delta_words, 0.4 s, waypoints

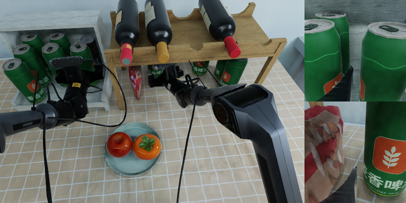R 8 551 590, -40 30 87, 91 0 42, 81. L -250 431 505, -13 13 98, 99 0 13, 89. Camera 595, -3 79 62, 100 3 0

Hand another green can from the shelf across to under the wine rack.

R right 10 up 20 near 56 tipaway 2 ccw 4 tipleft 1 open 1 L left 4 down 6 away 37 tipaway 1 tipright 1 close 1
